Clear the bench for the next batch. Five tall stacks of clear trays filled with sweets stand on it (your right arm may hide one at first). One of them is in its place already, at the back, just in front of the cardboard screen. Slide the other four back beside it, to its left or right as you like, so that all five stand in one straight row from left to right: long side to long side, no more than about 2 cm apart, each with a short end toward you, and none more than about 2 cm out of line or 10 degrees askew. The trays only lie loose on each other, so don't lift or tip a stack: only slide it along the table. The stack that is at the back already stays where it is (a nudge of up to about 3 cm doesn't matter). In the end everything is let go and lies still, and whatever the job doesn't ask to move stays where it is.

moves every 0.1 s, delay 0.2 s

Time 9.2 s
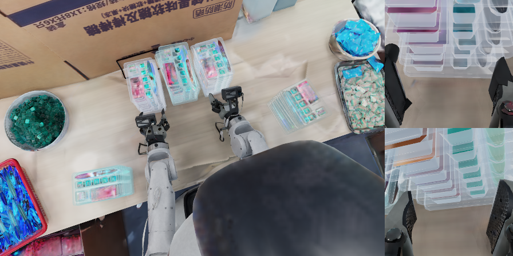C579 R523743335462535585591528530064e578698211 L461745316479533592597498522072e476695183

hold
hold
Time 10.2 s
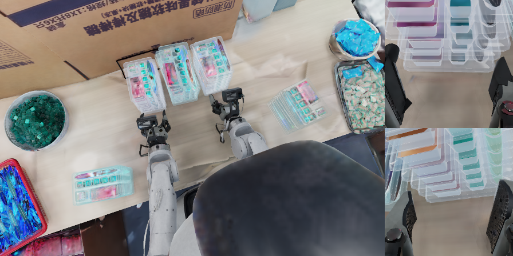C579 R524742331461534586591527530064e581698207 L462744313479533592597499523072e477695180

R543503447501493493500 L506502444499501500494
R549503448502492491504 L505503440499501500492
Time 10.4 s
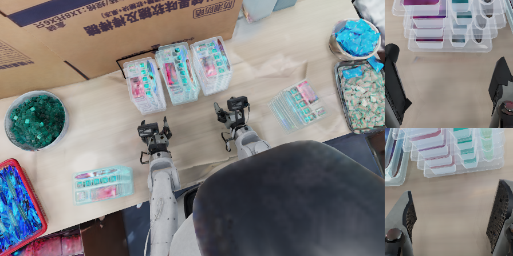C579 R529742322460534585591525533064e586695200 L463744305479532592597499522071e478693173

R548502449503491490500 L505502440499501499495
R549502452504491489507 L503503439499501499491
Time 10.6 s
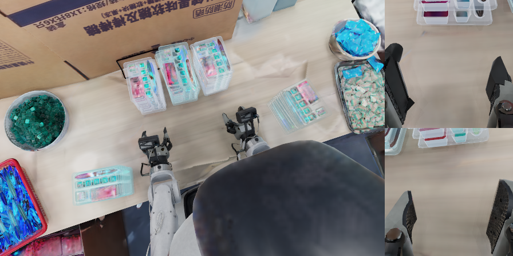C579 R537742312457535583590520538064e595690192 L464744294479532592598499522066e478690163

R550502454504490488505 L500503439499501500493
R552502456505489488508 L498504439499501500488
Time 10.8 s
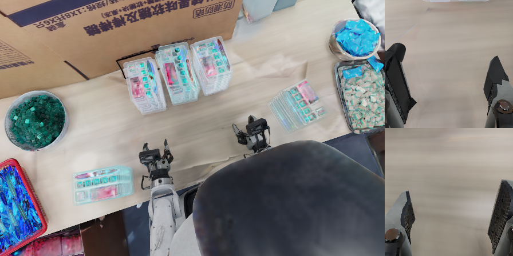C579 R547741303454535582589513544067e604683186 L465744282480532593598499521061e478685154

R553501458505489487506 L496503440499501500492
R555502464506488486509 L491503440498501500487
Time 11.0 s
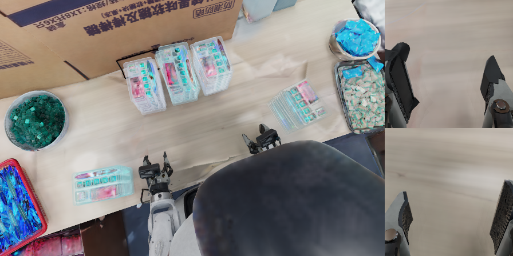C579 R554741296452535580587507549070e611677182 L465744273481532593598499521057e478680147

R556501469507488487506 L488502440498502499491
R560502479508487487509 L479502444499503500485
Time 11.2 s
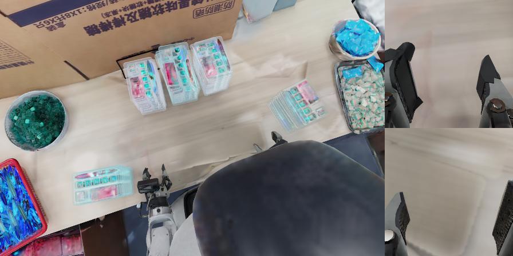C579 R567740286448536577582495558076e620667179 L464744259482532593598499520048e476672139

R561502486509486487506 L472502447499503500489
R561501500510486487509 L462503454498503501485
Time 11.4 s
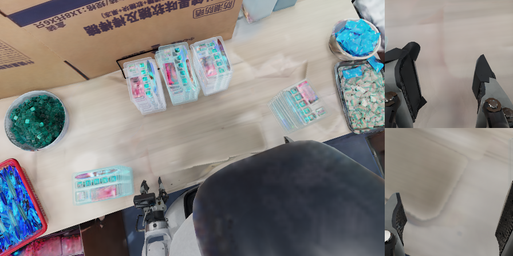C579 R578740281444535575575484564082e627661180 L461744248484532593598498518040e473666133

R559502509510485488506 L457503459498504501490
R555500521510484489508 L450501468499504501487
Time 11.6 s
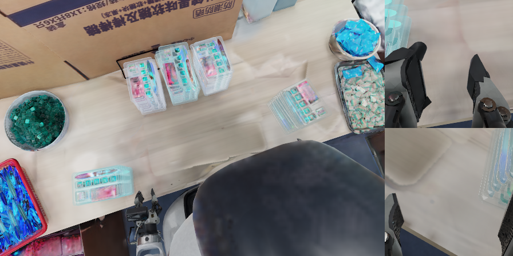C579 R589739279439535572567474569087e633657183 L455744238486532594599498516031e469661130

R552500530510484490505 L446502473499504501492
R544499540511483492507 L444501480499504501490
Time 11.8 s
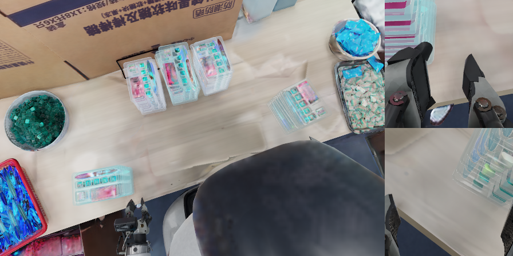C579 R601739281434534567557464574092e638656189 L446744230489532594599498513023e464657128

R540499545510483493505 L443501483499504501493
R530498547509484494506 L449500489500504501494
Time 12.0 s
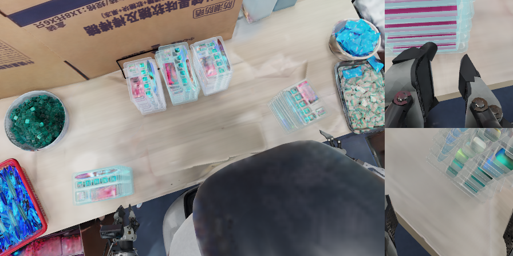C579 R610739287428533561546455577096e643657198 L436744226492532594600498510016e458656128

R523499546508485495500 L455500492500503501500
R513499536506489497500 L468500496
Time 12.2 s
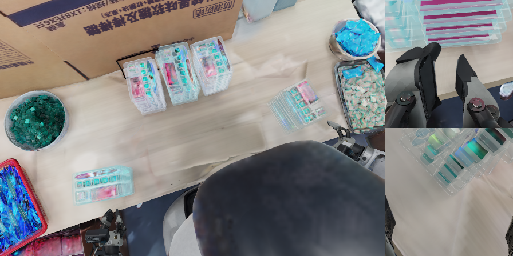C579 R617739295423532555534449579099e646660210 L425744222495533594600498506011e451655129

R507498528504494498500 L477500499500501501500
R501499513502497499500 L490500501
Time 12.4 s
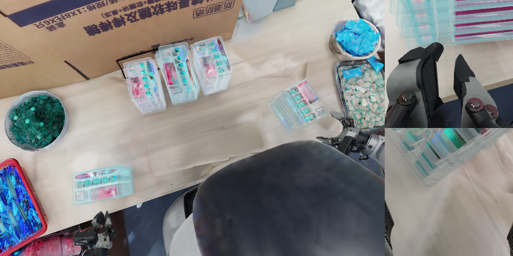C579 R620739301419532549526445579102e647662219 L419744221496533594600498504009e448655130

R500500505 L495499501
hold
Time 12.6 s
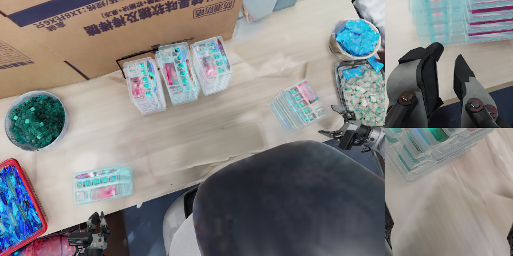C579 R621738307417531546522442579102e647664226 L414744221497533594600499504008e445656131

hold
hold
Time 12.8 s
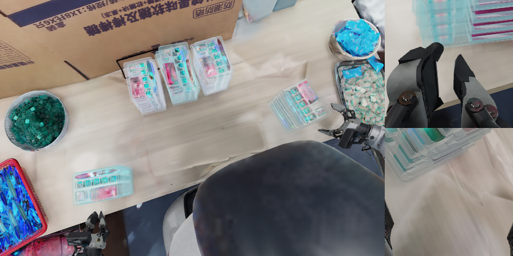C579 R621738308417531546521442579102e647665227 L414744221497533594600499503008e445656132

R493501501 L498500508
R485500503 L498500516
R475500504 L499498522
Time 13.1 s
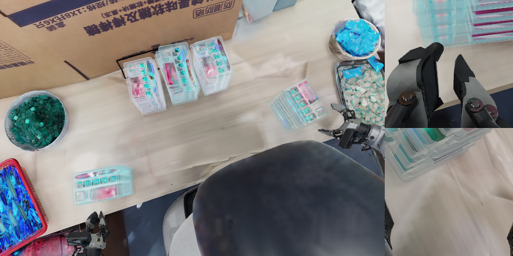C579 R621738308417532545521442579102e647665227 L414744221497533594600499504008e445656132

R469499504 L500499522
R471499503 L498499519500502500500
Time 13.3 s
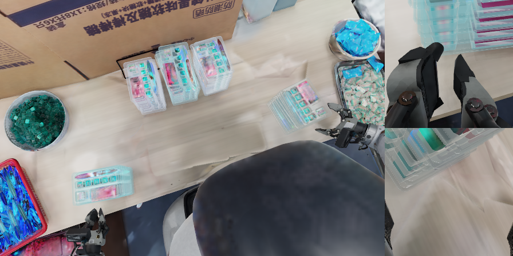C579 R617738309417532545520442579102e647665226 L413744225497533594600499504008e444657132

R475499502 L495499517500503500500
R481500506 L491499519500505500500
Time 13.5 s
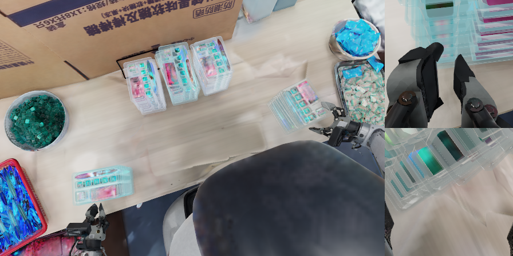C579 R611738310417532545520442579102e646665225 L413744229497533594600499503008e444659134

R483499509 L490500522500506500500
R480498515500502501500 L489499528500508500500
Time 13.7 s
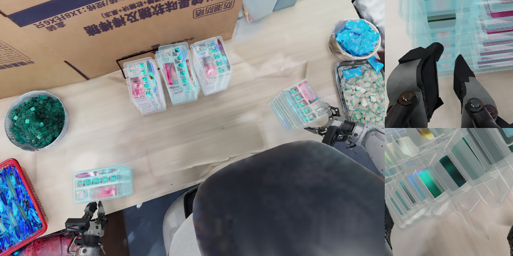C579 R608738310417532545520442579102e646665224 L412744231499533594600499502008e442659135

R477498518501503501500 L490500531500509500500
R474498521 L491499534501509501500
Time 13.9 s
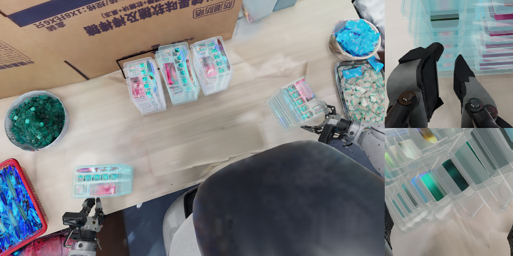C579 R604739313417532546521442579102e645666224 L410744237505533594600498496008e438662138

R472498522500502501500 L494500534501509501500
R471497523 L498500534500509500500
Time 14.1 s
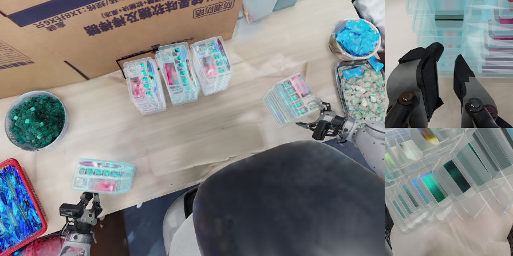C579 R599739316418532547522442578102e644668225 L408744243511533594599498489008e434664143

R471497522501502501500 L500500534500509500500
R472498523 L503499534500509501500
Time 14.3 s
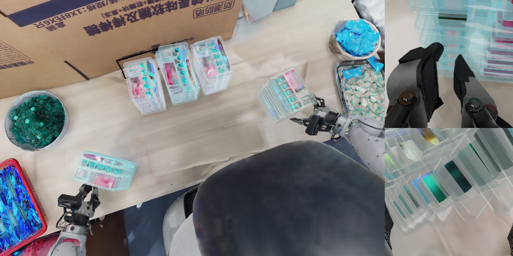C579 R594739321419532548523442578102e643670226 L408744249517533593598498483008e430666148

R472498522501502501500 L505500534500509501500
R476498520 L509499533500510500500
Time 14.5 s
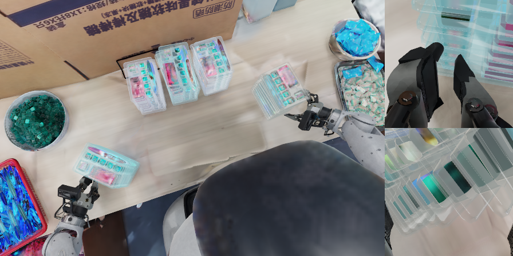C579 R589739325419532549525442578103e641673228 L408744256523533592597498476008e427669153

R480498515 L511500533500509500500
R489498509 L513499531501509501500
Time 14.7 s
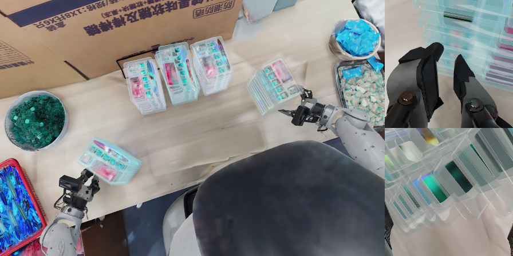C579 R584739329420532551526442577103e639676230 L409744262529533590595498470008e425671158

R497499504 L516499530501509500500
L515500524500507500500e491502522
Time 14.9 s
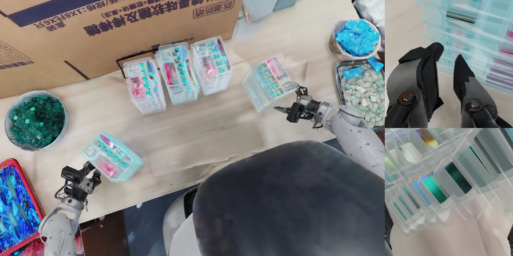C579 R581738332420531551526442577103e638677231 L412744269535533588593498464008e424673163

L513500518500506500500e491499517
L503501501500504501500
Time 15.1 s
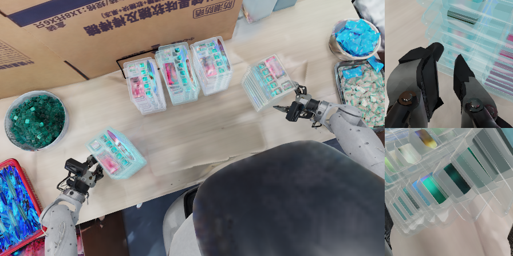C579 R580738332420531551526441577103e637677232 L415744274540533586591498458008e423674168

L494500490
L486501474501498505510
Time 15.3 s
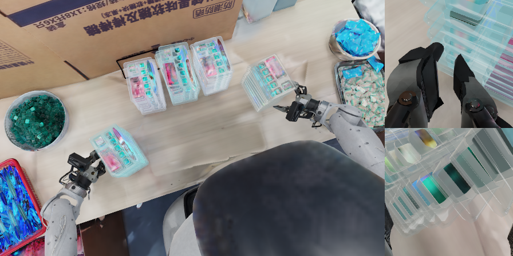C579 R580738332420531551526441577103e637677232 L417744277542533584590498456008e421674170

L483500464502497508510
L496499459503496513530e498475465
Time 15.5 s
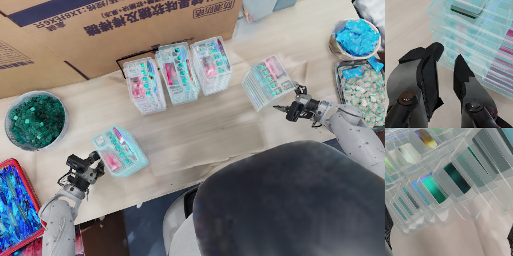C579 R580738332420531551526442577103e637677232 L415743274542532585589501455009e420672169

L508497461505495518525
L524496462506495521540
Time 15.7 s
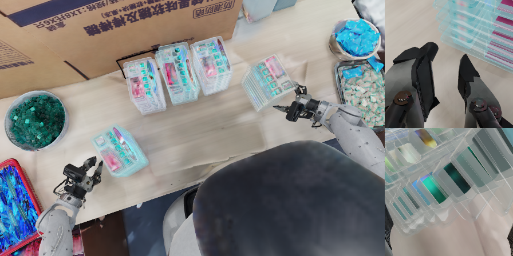C579 R580738332420531551526442577103e637677232 L412743269539532586590505457016e420670165

L529495463507494525536
L533494467506494522540
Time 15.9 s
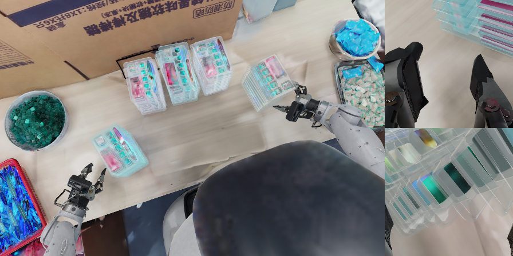C579 R580738332420531551526442577103e637677232 L412742262531533589590520462038e420664157

L532495471505493519533
L525497484503495512525
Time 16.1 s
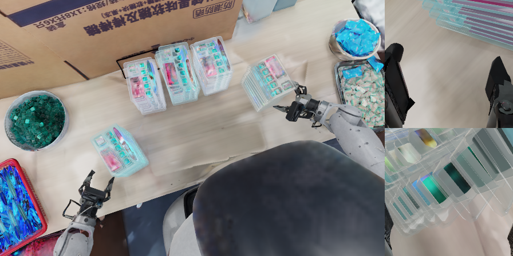C579 R580738332420531551526442577103e637677232 L418740254517532593585544469072e425659147

L521499494501497505513
L510499501501498502505
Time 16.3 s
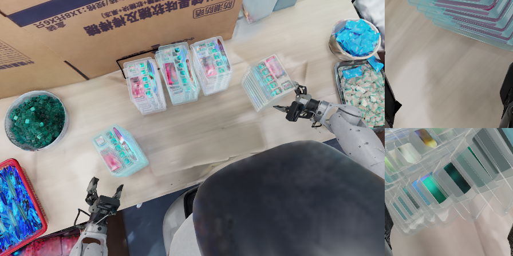C579 R580738332420531551526442577103e637677232 L424740249509531595580555475095e429657141

L506500500
hold
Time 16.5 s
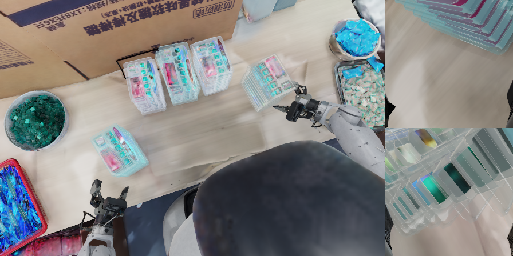C579 R580738332420531551526442577103e637677232 L426739249506530595578558477102e431657140

hold
hold
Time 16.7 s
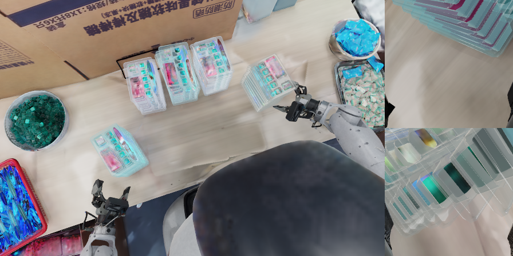C579 R580738332420531551526442577103e637677232 L427739249506530595578558477103e432657139

hold
R495500504500503500500 L503500506499502500500
R491500509500506500500 L505500513499503500500
R483497515500508501500 L508499523501504500500
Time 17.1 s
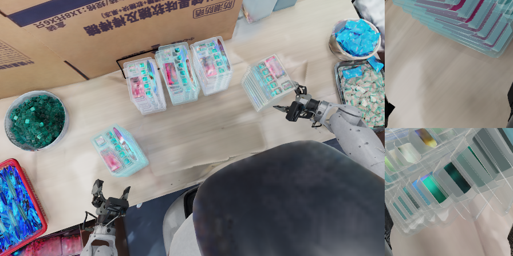C579 R580739333420532552527442577103e637678231 L428739249506530595578558477103e432657140

R480497519500509501500 L510499528501505500500
R476495521501508502500 L508499525500505500500
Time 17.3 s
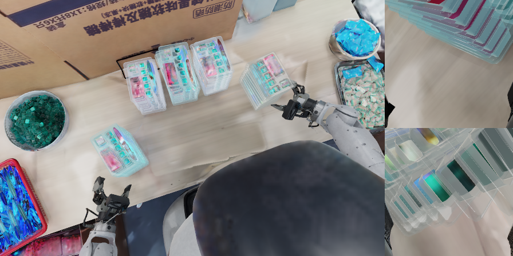C579 R578739335423533555530442576103e635679231 L429739252508531595578557475103e431658141

R475496522501507502500 L506499521500504500500
R474496523501505501500 L502500519
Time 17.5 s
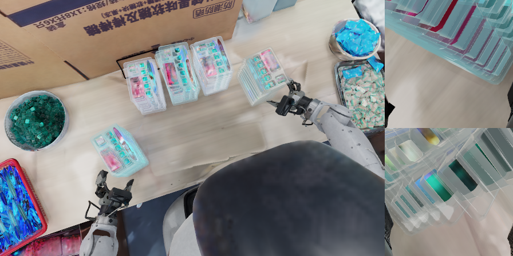C579 R575739339427533560535442573103e632682231 L431739257511530595577557472103e430661143

R473495524501504501500 L498500518500502500500
R473496526501503501500 L494500523
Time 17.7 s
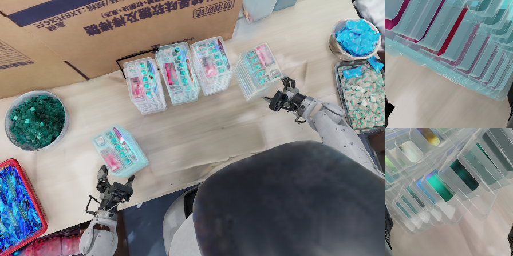C579 R570739343430532564539442572103e629685232 L432739261514531594576557470103e429663146

R473497526 L490499528501502501500
R477497522 L489498532501502501500
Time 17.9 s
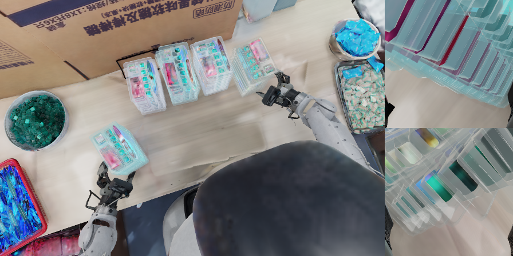C579 R565739348432532566540442570103e625688235 L432739265515531594576557469104e428665148

R481497518 L489499533501503500500
R490498510 L489498533
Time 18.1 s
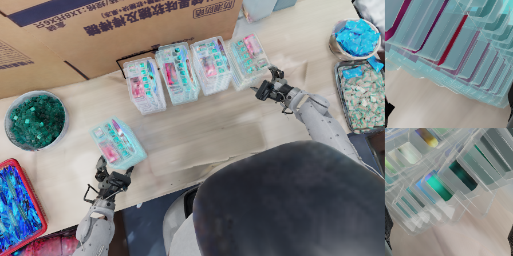C579 R561739353432532567541441570103e621690238 L430740270516531594575557468104e427667151

R496499504 L489498533501502501500
L491498528
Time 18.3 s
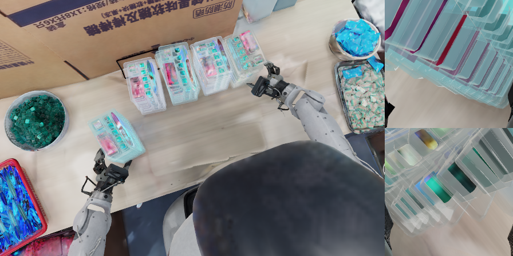C579 R558739356432532567541442570103e619690241 L429740275518531593575557467104e426669155

L492499523500502500500
L496499513
